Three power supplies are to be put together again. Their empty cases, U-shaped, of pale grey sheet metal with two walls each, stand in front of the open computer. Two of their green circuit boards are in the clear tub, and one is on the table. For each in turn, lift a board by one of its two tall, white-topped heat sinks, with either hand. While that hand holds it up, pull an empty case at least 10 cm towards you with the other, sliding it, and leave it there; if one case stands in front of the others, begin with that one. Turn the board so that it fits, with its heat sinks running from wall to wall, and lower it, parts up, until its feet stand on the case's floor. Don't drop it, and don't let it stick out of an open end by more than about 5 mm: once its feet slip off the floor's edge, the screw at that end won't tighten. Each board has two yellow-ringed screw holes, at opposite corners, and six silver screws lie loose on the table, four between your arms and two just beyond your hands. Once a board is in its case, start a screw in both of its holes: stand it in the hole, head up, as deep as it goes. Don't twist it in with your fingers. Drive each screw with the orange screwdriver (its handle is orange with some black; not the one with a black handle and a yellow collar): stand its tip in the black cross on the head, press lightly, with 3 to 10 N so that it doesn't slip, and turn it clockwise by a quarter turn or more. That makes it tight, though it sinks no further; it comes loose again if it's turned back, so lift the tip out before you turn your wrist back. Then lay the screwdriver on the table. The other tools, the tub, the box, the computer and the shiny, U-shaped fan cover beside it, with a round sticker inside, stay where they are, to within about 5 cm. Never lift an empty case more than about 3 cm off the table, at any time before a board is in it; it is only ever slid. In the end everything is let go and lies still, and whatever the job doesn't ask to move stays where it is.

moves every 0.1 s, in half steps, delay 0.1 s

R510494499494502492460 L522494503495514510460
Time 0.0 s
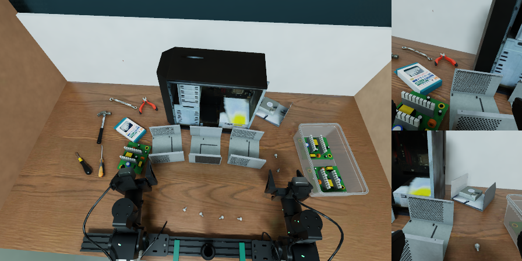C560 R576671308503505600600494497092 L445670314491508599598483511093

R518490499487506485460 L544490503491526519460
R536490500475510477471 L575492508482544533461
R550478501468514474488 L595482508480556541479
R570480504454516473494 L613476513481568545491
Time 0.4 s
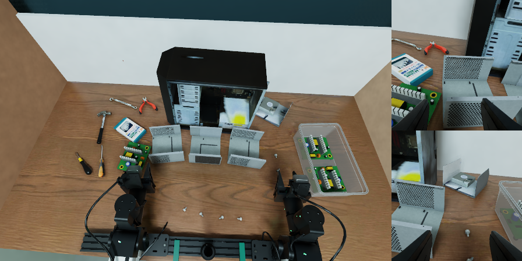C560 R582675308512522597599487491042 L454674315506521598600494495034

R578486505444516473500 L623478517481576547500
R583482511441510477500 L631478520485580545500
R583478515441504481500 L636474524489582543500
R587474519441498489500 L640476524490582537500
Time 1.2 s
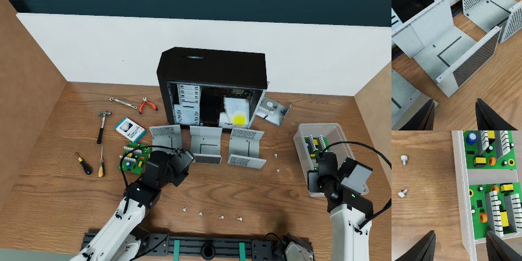C560 R612680307521585548598480494042 L495681321555564555561514422034

R598510530461484516500 L652468529501578514500
R584532523469484520500 L652470525501576510500
R569544520475486520500 L650472521498576506500
R549542517483488517500 L643472520498572502500
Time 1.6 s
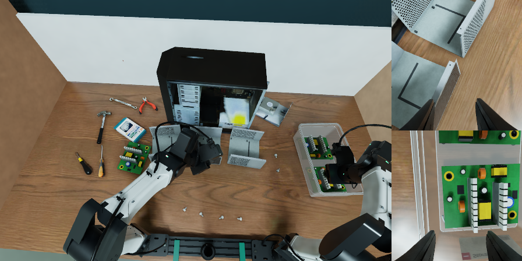C560 R627687309506597525600493500042 L518682325562574525526510404034

R541534522491490513500 L641472518498570498500
R529524520498492506500 L623478517498560496500
R521518517502494502500 L609484520498550496500
R513506515506496500500 L585496515498538494500
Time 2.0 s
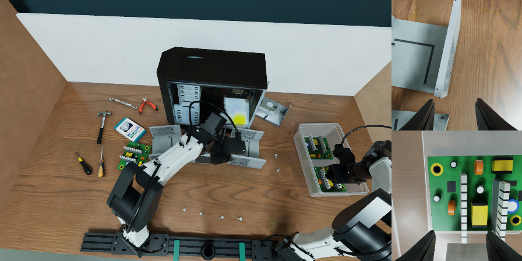C560 R631694309500598519600500502042 L537683327562578499496501400034

R509498515506496500500 L571504512498530494500
R507496514506496500500 L550508505498520494500
R505498514504496500500 L539508508500514494500
R505498512504496500500 L524498507502510492500
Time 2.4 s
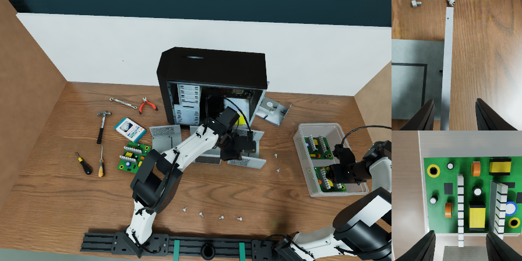C560 R632694310500598519600499502042 L544688329561579490486498401034

R505498512504496500500 L520490505504508492500
R507496512 L518484503504506492500
R505496510 L516484505504506492500
R504494508 L516484505504506492500
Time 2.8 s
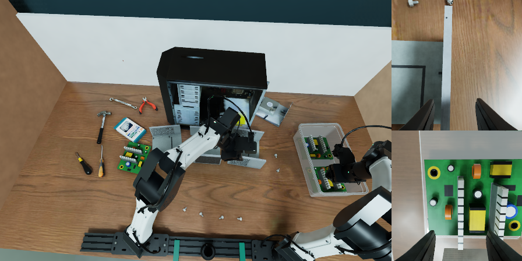C560 R632694311500598520600499504042 L544689329560579489485498401034

R502496504 L516484505504506492500
L514486505502504494500
L510492503
L506498502
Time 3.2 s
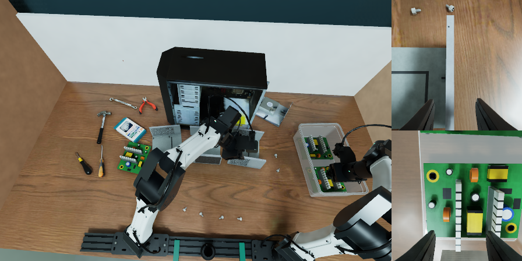C560 R632694311500598521600499504042 L546687329563577489484500401034

hold
hold
hold
hold
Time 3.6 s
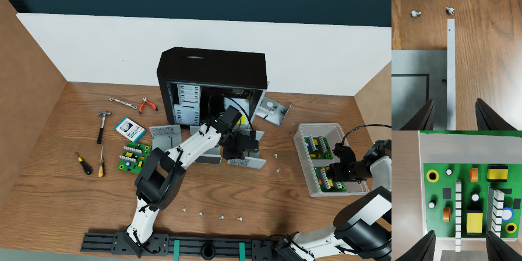C560 R632694311500598521600499504042 L547687329563577489483500401034

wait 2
R494516508500500502500 L502512500502498498500
R487530515500498502500 L504524502502498496500
R485546513 L502538500502498496500
R476556503496498506500 L493556490
R477562489494500508500 L489556489494498502500
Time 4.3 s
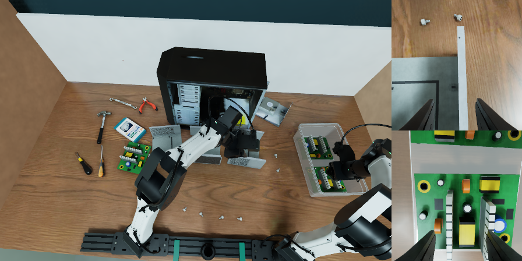C560 R634697315502597524600496505042 L549688332567574493483506402034

R483560481492504508500 L487554487492498504500
R485548481494504508500 L487548487492498504500
R485542479494504508500 L489540487492498504500
R483532481494502506500 L489532489492498504500
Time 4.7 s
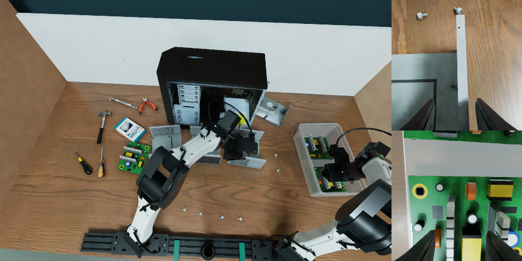C560 R634703315501597523600497505042 L549693331567574493483506402034

R483524483494502506500 L489528489492498504500
R483520485494502506500 L489524489494498502500
R483518485494502506500 L489522489494498502500
R485518485494502506500 L487522487494496504500
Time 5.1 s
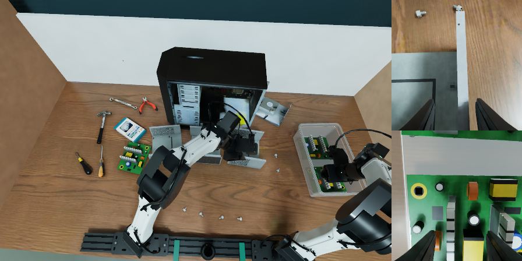C560 R634704314501597523600498505042 L549694331567574492483505402034

R485518485496502506500 L489520489494496504500
R485516487496502506500 L492512492
R489510491 L496502498
R496502496
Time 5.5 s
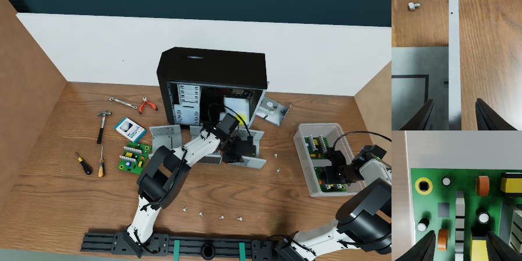C560 R632706313499598521600500505042 L547697330566575491483502401034

hold
L498496502
L500496502
L500494502
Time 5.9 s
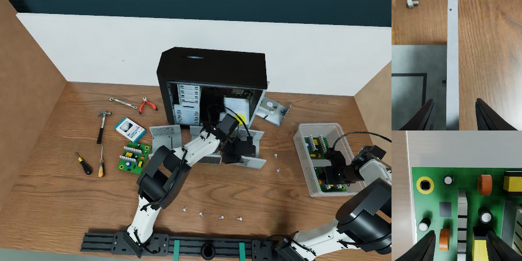C560 R632706312498598521600501504042 L547697330565575491484502401034

L500494502
L500494500
L500494500
L500494500
L500492500
L500494500
L500494500
L500492500
L502492502
L500494502
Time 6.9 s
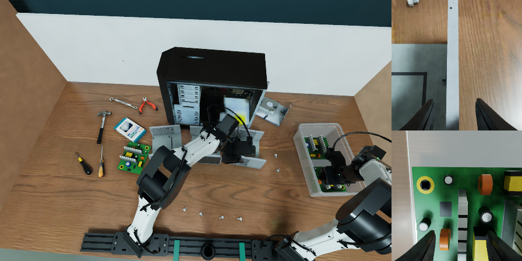C560 R632706312498598521600501504042 L547697330565575491484502401034

hold
hold
R502500500500500498494 L502498500500502498494
R500500500500500498494 L502498500500502498494
R502498500500500498488 L502498500500502500488
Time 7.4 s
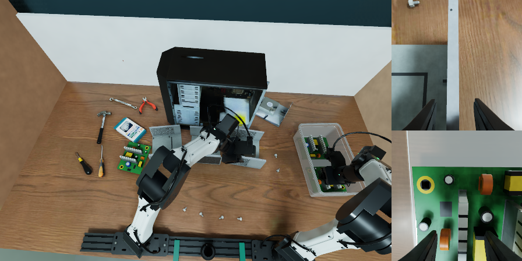C560 R631707312498598521600501504036 L547697330565575491484502401028

R504498502500500498488 L502498500500502500488
R504498502500500498488 L502498500500500498488
R504496502500500498488 L502498502500500498490
R504496502500502498488 L502498502500500498492
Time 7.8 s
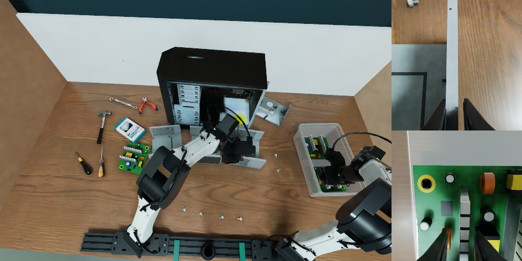C560 R631707312498598521600501504017 L547697330565575491484503401009

R504498502500502498490 L502498500500502500495
R504498502500500498493 L502498498500502500495
R504496502500500498495 L502498500500502498495
R504496502502500498495 L502498500500500500504
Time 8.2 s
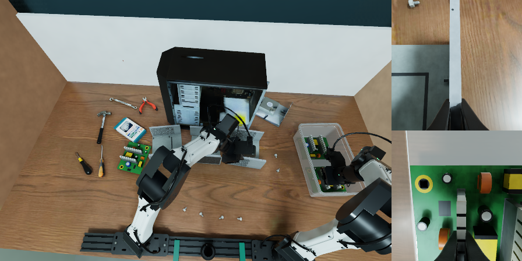C560 R631707312498598521600501504006 L547697330565575491484503401009

R504498502502500498495
R504498502500500498495
R502498502500500500504
hold
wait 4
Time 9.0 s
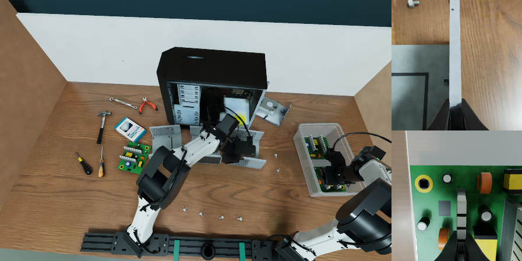C560 R632706312498598521600501504006 L547697330565575491484502401009

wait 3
R511460511506500494500
R519422523511500489500
R520400525513500487500
R515386523515498485500
R503372516513498487500
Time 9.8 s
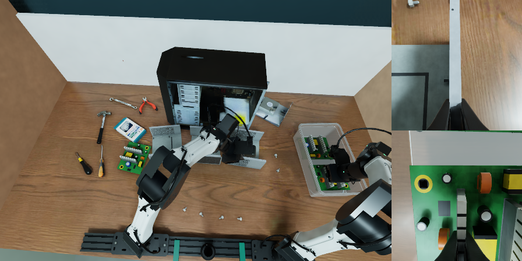C560 R633698313499598520600501503006 L547697330565575491484502401009

R497362514511496489500
R499368516513496489500
R499380516513496487500
R497410514511496489500
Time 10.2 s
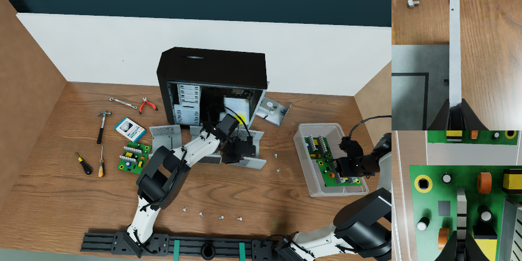C560 R633681313499598521600500503006 L547696330565575491484502401009

R497432512510496491500
R496476502504498498500
R496508494500500504500
R496512494
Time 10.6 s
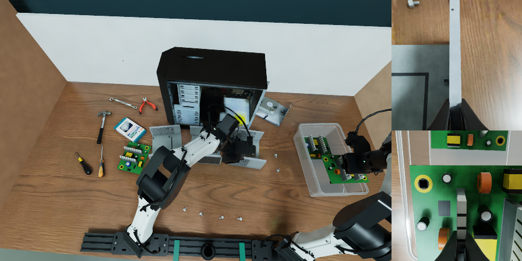C560 R633676313500598521600499504006 L547696330565575491484502401009

R494512496
R492512496
R492512496
R492512498
R492512498
R492508500
R496502502
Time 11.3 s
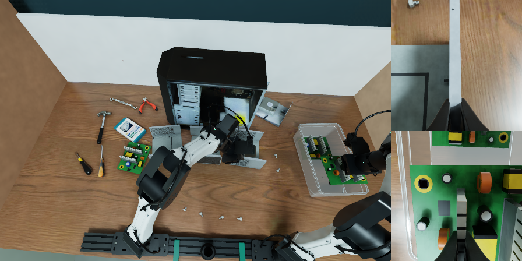C560 R632678312499598520600500503006 L547696330565575491484502401009

R496500502
R498498502
hold
hold
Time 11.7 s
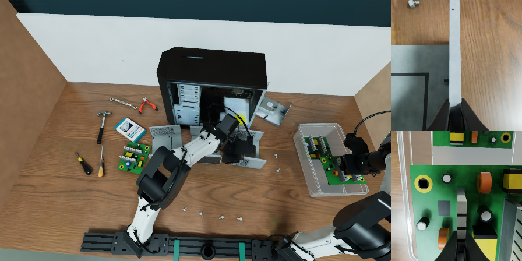C560 R632678313498598521600501504006 L547696330565575491484502401009

hold
hold
L497486490504498500500
L493472478508496500500
L491472454508494500500
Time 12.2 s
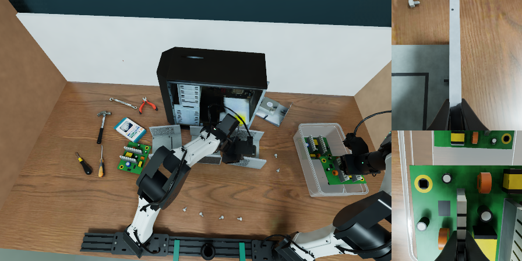C560 R632678313498598521600501504006 L548696330565576493485504401009

L484476431504496500500
L483486419
L481498417
L479506419496494502500
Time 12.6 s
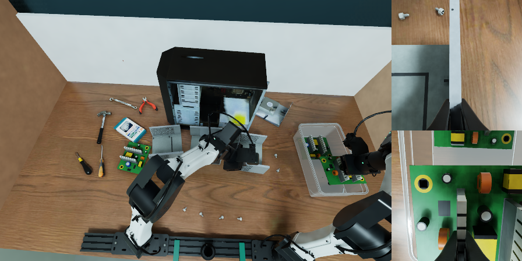C560 R632678313498598521600501504006 L548693318566575495484507401009

L477506421498494502500
L478504427
L478504433498496502500
L481504449500498502500
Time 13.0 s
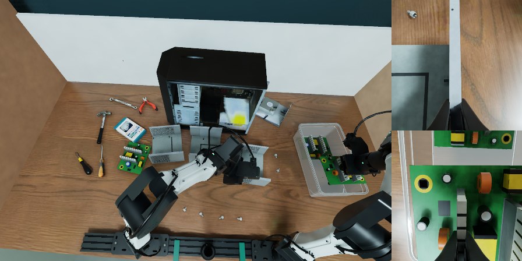C560 R632678313498598521600501504006 L547693306567574494484507401009

L482506461
L482520471496500504500
L483532477492500504500
L483528483492500504500
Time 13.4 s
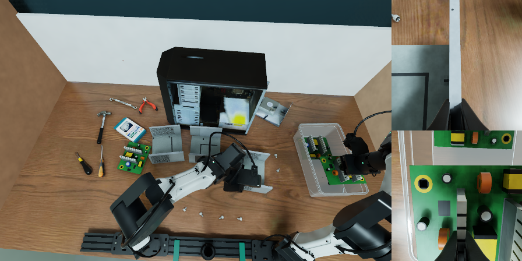C560 R632678313498598521600501504006 L547693302567574493483506402009

L483526485492500504500
L483524485492500504500
L483526485494500504500
L483526485494500504500
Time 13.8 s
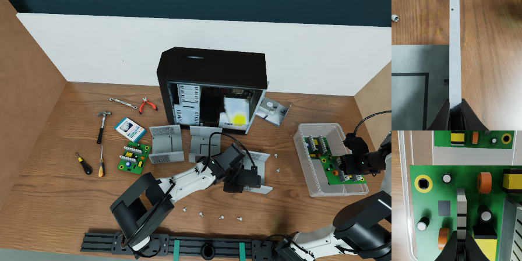C560 R632678313498598521600501504006 L547693301567574493483506402009

L483526487494500504500
L487518489494500504500
L494508494
L496506496
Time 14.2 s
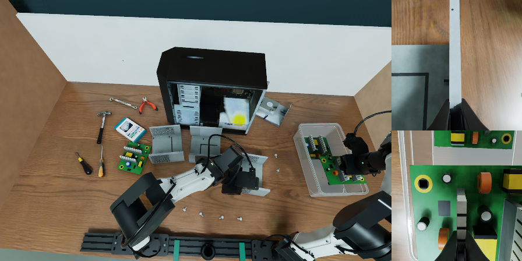C560 R632678313498598521600501504006 L545696300566575491483503402009

L496506498
L498502500
hold
hold
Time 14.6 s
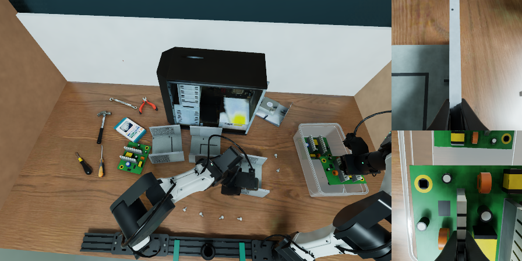C560 R632678313498598521600501504006 L545696299565575490483503402009

R492470504502506494500 L500500502500500500524
R484442507503510488500 L500500502500500500524
R450450507497518490500 L507462512506498496514
R421468513494522494500 L513424519510498491500
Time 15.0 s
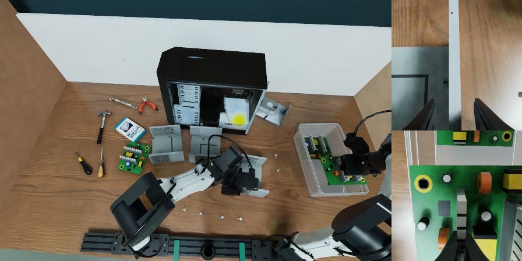C560 R628673312501598521600499501006 L545696299566575489482502402032

R391486519492526498500 L502410532508486496500
R374502511490532503500 L489410545508476498500
R370512510490534503500 L436452540493454512500
R374514511492536498500 L396486532479434525500
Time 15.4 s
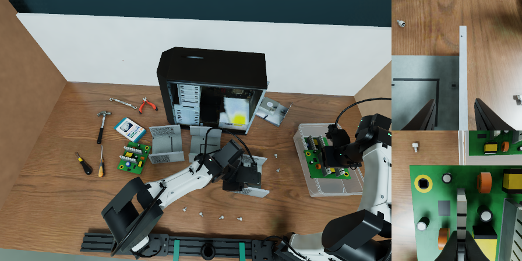C560 R606670316501598521600500495006 L543684302567574495490502401032

R378518507492536496500 L364496534472414528500
R378522505492536496500 L346502537468402528500
R380518497494532494500 L338504544469394526500
R377514491496530492500 L338508544471392524500
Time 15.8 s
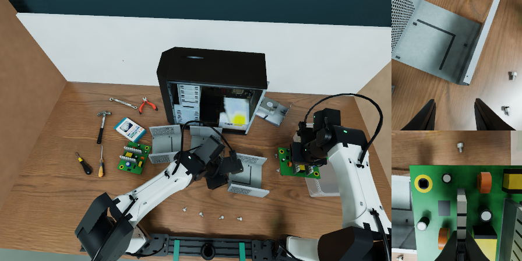C560 R582671318502598518599501488006 L521681307556583510533488406032

R375502487502526494500 L338514544475390520500
R375496487504522496500 L338518542475390520500
R389504485504520496500 L336522540475388518500
R401514486504516496500 L338522540477386517500
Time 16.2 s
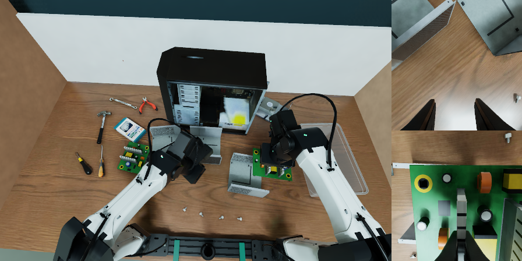C560 R558670315500598519599503485006 L496680314539588525578482440032

R429528492504514494500 L341516548481382515500
R452540499504512492500 L343508555483380513500
R482548499499510490500 L341506552485378513500
R498548500497506488500 L341504550487376513500
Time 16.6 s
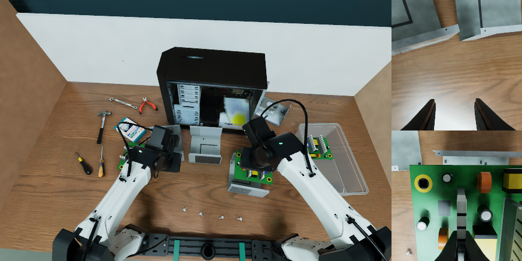C560 R546673314498598522598506484006 L472681321518593532598482497032

R506536502497504486500 L340508544489372515500
R508526504497504486500 L340510540489370517500
R508520506499502488500 L342514531489370519500
R508520506499502488500 L345518523491370521500
